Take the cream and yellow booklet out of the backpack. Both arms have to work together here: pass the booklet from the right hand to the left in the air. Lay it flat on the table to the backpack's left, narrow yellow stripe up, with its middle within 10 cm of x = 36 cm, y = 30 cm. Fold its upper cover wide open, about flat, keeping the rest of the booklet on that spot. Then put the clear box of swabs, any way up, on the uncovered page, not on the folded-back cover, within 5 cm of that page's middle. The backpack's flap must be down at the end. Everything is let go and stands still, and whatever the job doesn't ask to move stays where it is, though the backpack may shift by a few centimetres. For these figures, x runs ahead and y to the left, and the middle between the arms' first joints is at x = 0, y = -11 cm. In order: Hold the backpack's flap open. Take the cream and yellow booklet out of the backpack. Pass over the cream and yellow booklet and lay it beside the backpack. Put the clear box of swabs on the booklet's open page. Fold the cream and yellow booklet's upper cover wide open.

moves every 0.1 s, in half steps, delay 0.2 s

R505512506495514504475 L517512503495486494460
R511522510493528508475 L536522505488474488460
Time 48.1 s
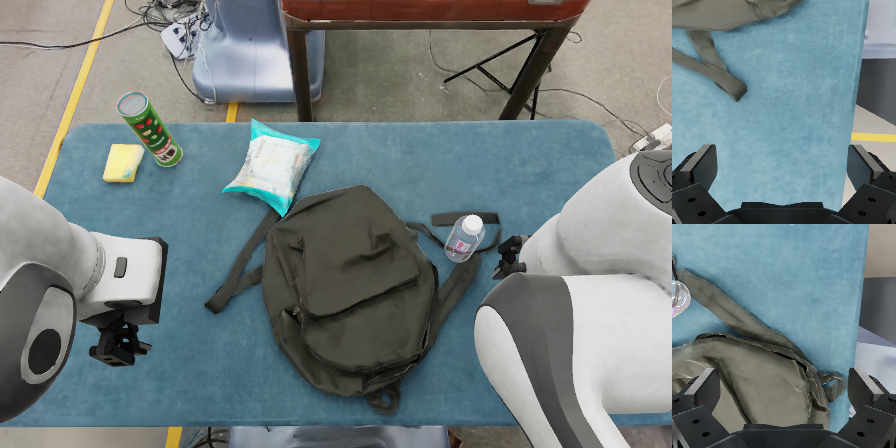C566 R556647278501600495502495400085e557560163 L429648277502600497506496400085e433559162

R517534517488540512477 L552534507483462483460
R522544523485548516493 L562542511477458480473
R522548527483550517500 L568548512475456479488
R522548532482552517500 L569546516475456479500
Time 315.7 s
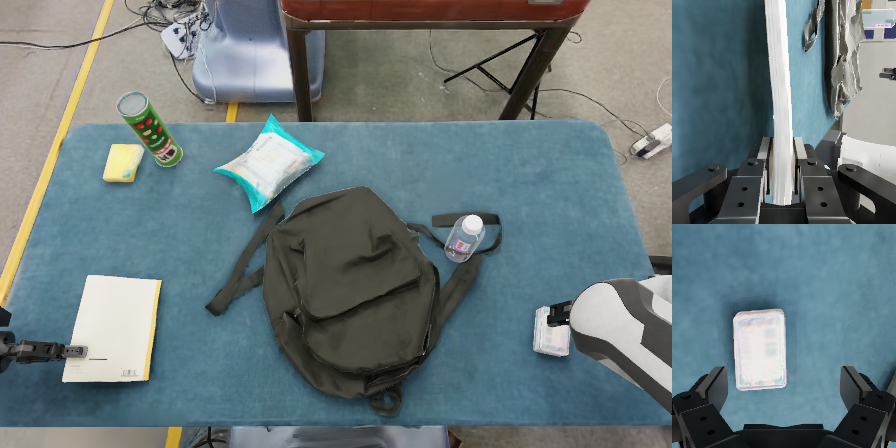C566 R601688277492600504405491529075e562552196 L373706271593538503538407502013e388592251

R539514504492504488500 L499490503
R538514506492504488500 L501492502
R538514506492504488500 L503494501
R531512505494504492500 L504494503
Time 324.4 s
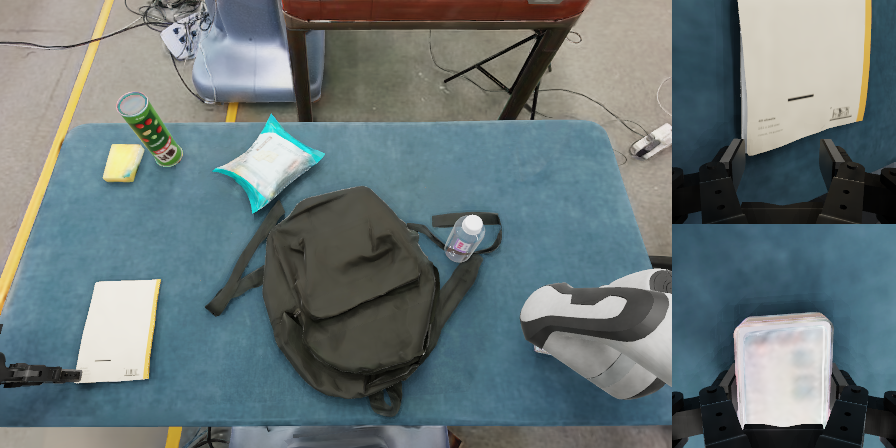C566 R606718279500600500404500527053e573560232 L367710260558582501582442502050e408569240

L495496504
L497496504
hold
hold
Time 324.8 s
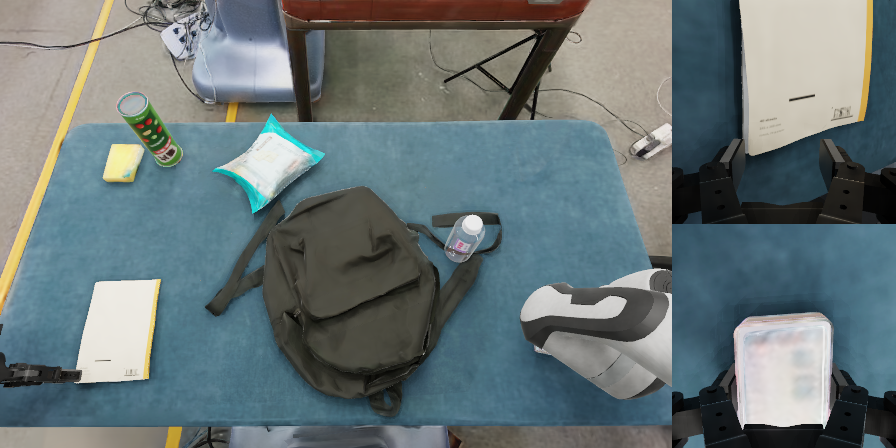C566 R606718279500600500404500527053e573560232 L367710260557582501582443502050e408569241

hold
L502504499
L504510498
L504516500
L504522500
L504524500
L504526500
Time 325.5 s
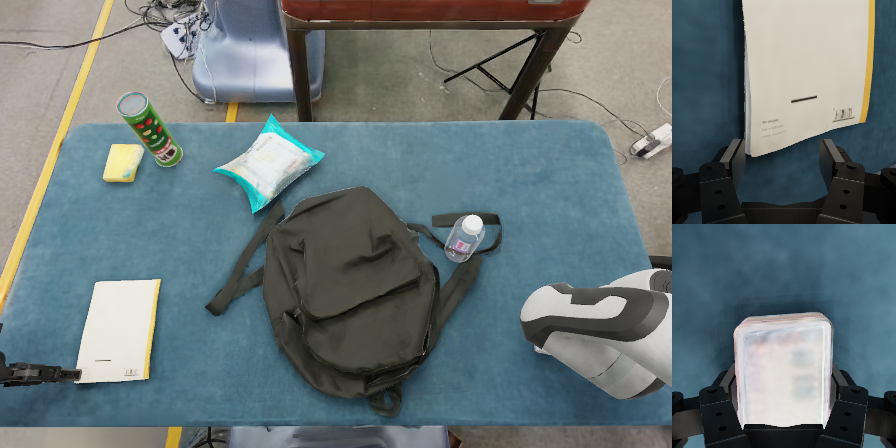C566 R606718279500600500404500527053e573560232 L367710260557582501582443502050e408569241

L503522501
L501516502
L499510503
L497506504
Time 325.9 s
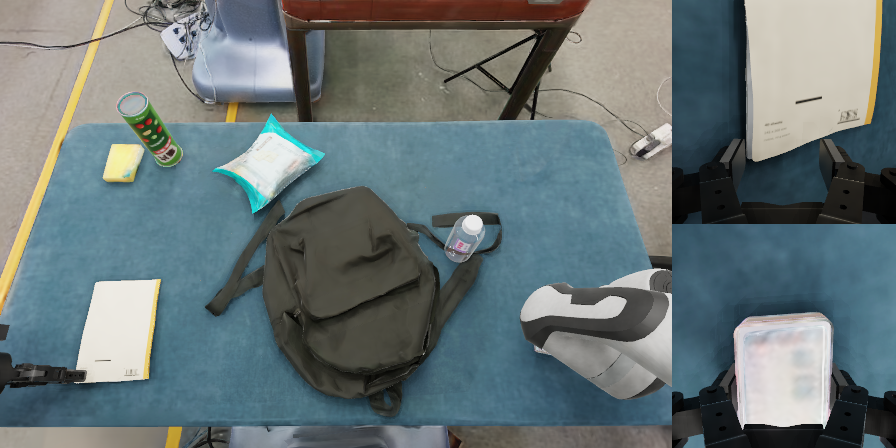C566 R606718279500600500404500527053e573560232 L368713260558581501581442502050e408571243

L497506504
L499504503
hold
hold
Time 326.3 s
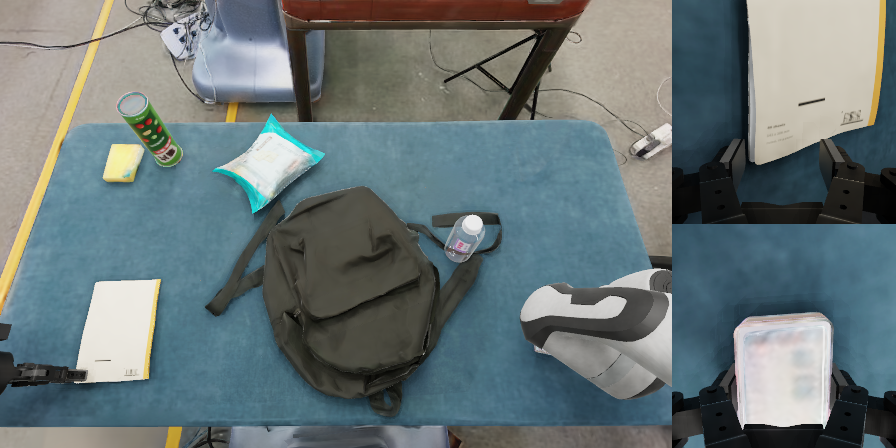C566 R606718279500600500404500527053e573560232 L368714260558582501582442502050e408571244

hold
hold
hold
hold
